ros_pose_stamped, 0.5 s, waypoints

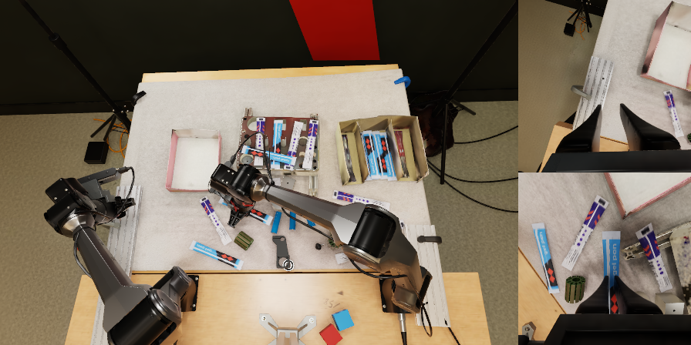R 219 118 68, 6 13 -99, 90 -44 -1, 8. L 196 445 151, 30 9 -95, 31 -95 1, 28. Camera -38 -1 955, 38 8 -92, 0 -100 -8
right_pose: {position: {x: 0.2190, y: 0.1176, z: 0.0675}, orientation: {x: -0.846, y: -0.529, z: -0.060, w: 0.042}}
right_gripper: {position: 0.0084}
left_pose: {position: {x: 0.1957, y: 0.4455, z: 0.1514}, orientation: {x: -0.974, y: -0.158, z: -0.159, w: 0.021}}
left_gripper: {position: 0.0280}

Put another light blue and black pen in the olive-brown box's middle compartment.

right_pose: {position: {x: 0.2206, y: 0.1178, z: 0.0821}, orientation: {x: -0.845, y: -0.529, z: -0.065, w: 0.043}}
right_gripper: {position: 0.0000}
left_pose: {position: {x: 0.1955, y: 0.4453, z: 0.1512}, orientation: {x: -0.974, y: -0.158, z: -0.159, w: 0.021}}
left_gripper: {position: 0.0285}
